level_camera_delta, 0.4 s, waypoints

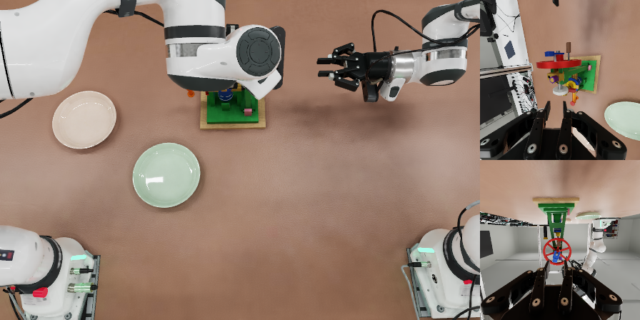R 205 833 549, -100 -2 -1, 1 1 -100, 36. L -44 734 511, -18 82 54, -4 54 -84, 32. Camera 1039, -2 94 33, 100 2 0

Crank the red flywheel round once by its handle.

R502496495499500498499 L500500500500500500501
